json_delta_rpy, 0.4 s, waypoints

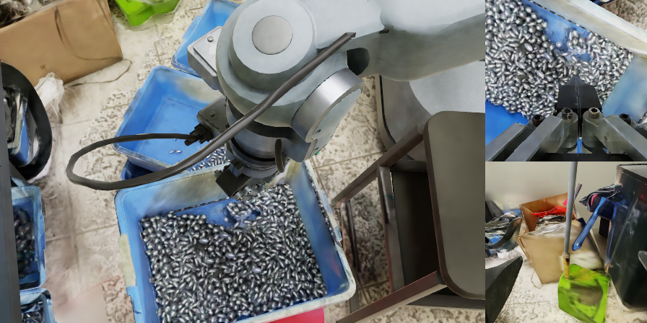R 412 -322 523, 92 27 -28, 28 -96 -2, 101. L 363 570 534, 6 -6 -100, -71 -70 0, 0. Camera 365 824 1121, 1 -46 -89, -100 -6 2

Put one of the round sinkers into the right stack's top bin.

{"left": {"position": {"x": 7.4, "y": -4.8, "z": -17.9}, "rotation": {"roll": 0.0, "pitch": 0.0, "yaw": -23.3}, "grip": 0.18}}
